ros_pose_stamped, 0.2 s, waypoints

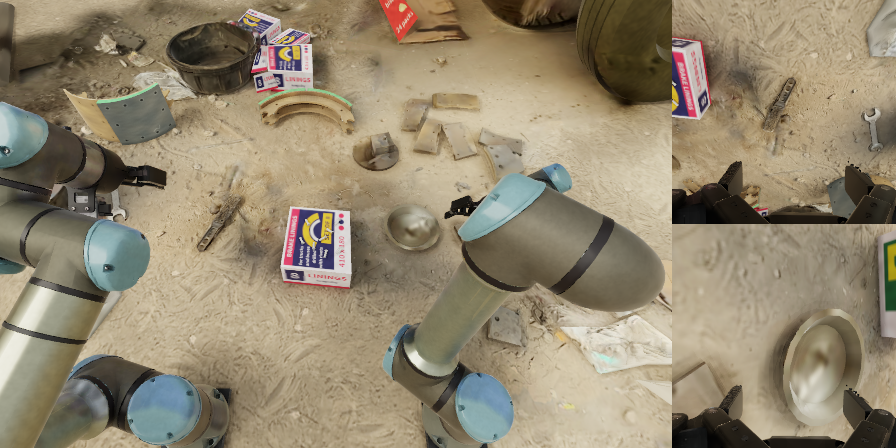R 517 -389 90, 14 54 -83, 17 81 55, 88. L 372 373 432, 50 0 -87, -2 100 -1, 87. Camera -96 1 991, 56 -3 -83, -1 -100 3
right_pose: {position: {x: 0.5168, y: -0.3887, z: 0.0901}, orientation: {x: 0.102, y: 0.951, z: 0.287, w: 0.042}}
right_gripper: {position: 0.0876}
left_pose: {position: {x: 0.3720, y: 0.3729, z: 0.4324}, orientation: {x: -0.012, y: 0.966, z: -0.001, w: 0.259}}
left_gripper: {position: 0.0874}

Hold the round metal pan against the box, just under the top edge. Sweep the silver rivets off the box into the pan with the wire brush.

right_pose: {position: {x: 0.5180, y: -0.3836, z: 0.0719}, orientation: {x: 0.107, y: 0.948, z: 0.300, w: 0.033}}
